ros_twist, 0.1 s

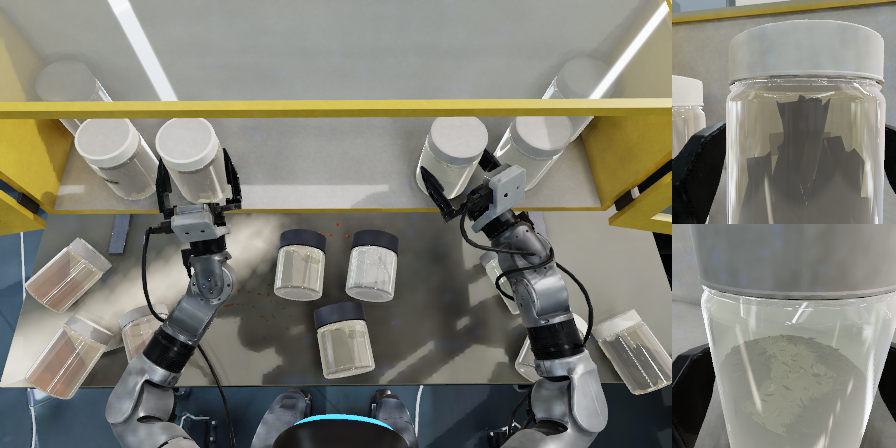R 453 -136 252, 82 56 7, 56 -83 0, 79. L 416 227 274, 87 19 46, 22 -97 -2, 79. Camera 90 7 805, 41 3 -91, 6 -100 0

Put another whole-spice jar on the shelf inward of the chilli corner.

right_twist: {linear: {x: 0.000, y: 0.000, z: 0.000}, angular: {x: 0.00, y: 0.00, z: 0.00}}
right_gripper: {position: 0.050}
left_twist: {linear: {x: 0.012, y: 0.013, z: -0.020}, angular: {x: 0.02, y: -0.01, z: 0.04}}
left_gripper: {position: 0.050}
